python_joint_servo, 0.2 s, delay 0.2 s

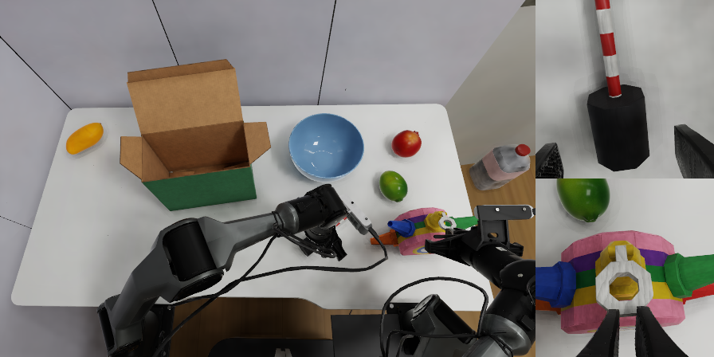R joints -50 40 -26 30 58 -58, 168 -360 188, 56 -3 -83, -5 -100 1, 11. L joints -64 128 -99 1 65 -10, 197 -91 74, 0 -1 -100, -80 -59 1, 64. Camera 1 -3 862, 41 3 -91, 0 -100 -4
right.servo_j([-0.880, 0.695, -0.449, 0.526, 1.014, -1.017])
right.gripper.move(0.011)
left.servo_j([-1.118, 2.226, -1.722, 0.014, 1.138, -0.181])
left.gripper.move(0.064)

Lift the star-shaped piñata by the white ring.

right.servo_j([-0.981, 0.633, -0.415, 0.501, 1.088, -1.034])
left.gripper.move(0.065)
